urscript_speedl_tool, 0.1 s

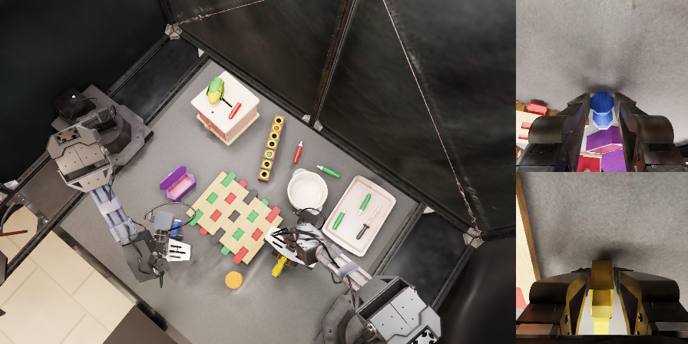R 64 1084 65, -13 97 -22, 85 0 -52, 21. L -256 1091 131, 7 87 50, -99 0 14, 24. Camera 1107, -1 96 29, 100 1 0

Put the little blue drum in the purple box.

speedl(in_tool([-0.029, 0.010, -0.082, 0.07, 0.04, 0.37]), a=5) # right
rq_move(255) # right
speedl(in_tool([-0.121, -0.006, -0.081, -0.19, 0.11, 0.38]), a=5) # left
rq_move(255) # left
